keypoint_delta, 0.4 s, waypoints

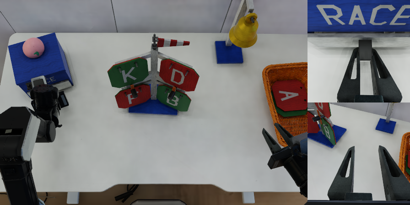R 301 766 223, -37 27 89, 92 1 39, 34. L -355 998 422, -25 64 73, 94 0 33, 16. Camera 1035, 0 93 36, 100 0 0

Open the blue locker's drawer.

R500500500496500498504500502 L520500441484502494514502505
